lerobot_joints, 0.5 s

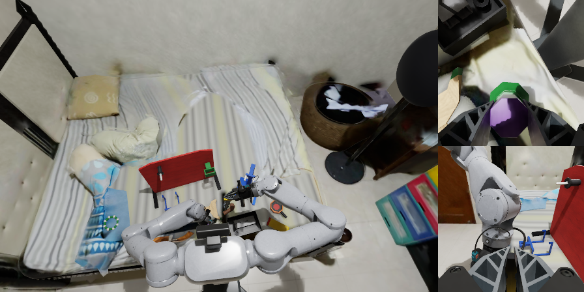R joints -26 -14 0 -111 58 -8 48, 309 -72 387, 0 93 -36, 100 0 0, 3. L joints 55 -50 -12 -101 16 25 -61, 240 45 107, -14 -27 -95, -88 48 -1, 28. Camera -106 -20 1524, 55 -4 -84, -10 -99 -2
{"right_j1.pos": -25.9, "right_j2.pos": -13.6, "right_j3.pos": -0.5, "right_j4.pos": -111.2, "right_j5.pos": 58.2, "right_j6.pos": -7.7, "right_j7.pos": 48.0, "right_grip.pos": 4, "left_j1.pos": 55.2, "left_j2.pos": -50.0, "left_j3.pos": -11.8, "left_j4.pos": -100.7, "left_j5.pos": 16.5, "left_j6.pos": 25.1, "left_j7.pos": -61.2, "left_grip.pos": 34}

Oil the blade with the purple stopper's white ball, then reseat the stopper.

{"right_j1.pos": -25.9, "right_j2.pos": -13.6, "right_j3.pos": -0.5, "right_j4.pos": -111.2, "right_j5.pos": 58.2, "right_j6.pos": -7.7, "right_j7.pos": 48.0, "right_grip.pos": 0, "left_j1.pos": 50.7, "left_j2.pos": -45.7, "left_j3.pos": -14.6, "left_j4.pos": -112.1, "left_j5.pos": 14.2, "left_j6.pos": 31.7, "left_j7.pos": -68.5, "left_grip.pos": 0}
